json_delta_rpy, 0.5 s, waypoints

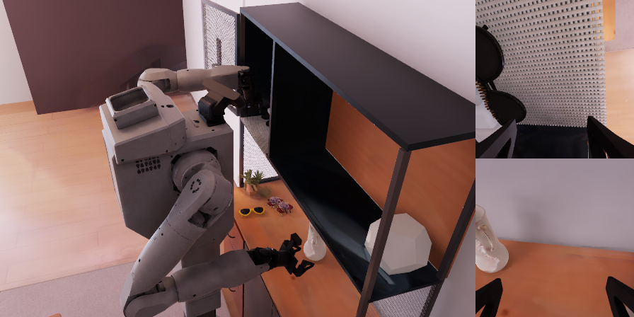R 366 -238 303, 93 2 -36, 2 -100 0, 89. L 509 513 533, 22 5 -97, -92 34 -19, 62. Base. Head 17 58. Camera -325 -1144 1521, 34 75 -56, 91 -41 0

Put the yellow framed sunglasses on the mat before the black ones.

{"left": {"position": {"x": -69.4, "y": -4.1, "z": -17.9}, "rotation": {"roll": 1.9, "pitch": 1.1, "yaw": -10.8}, "grip": 0.70}}
